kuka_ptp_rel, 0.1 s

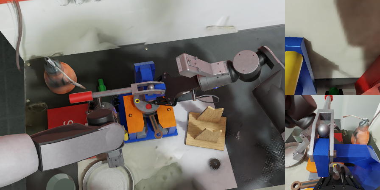R joints 46 39 -48 -74 35 7 69, 470 -41 132, 0 92 -39, 100 1 0, 16. L joints -93 23 125 -94 41 10 -55, 530 84 21, 64 4 -77, -7 100 0, 22. Camera 170 21 918, 36 -6 -93, -15 -99 0

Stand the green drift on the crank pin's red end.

R: GRIP(0.2)
L: PTP_REL {A1 -0.39, A2 0.64, A3 -0.56, A4 -1.64, A5 -1.80, A6 -0.87, A7 -0.84}
L: GRIP(10.5)
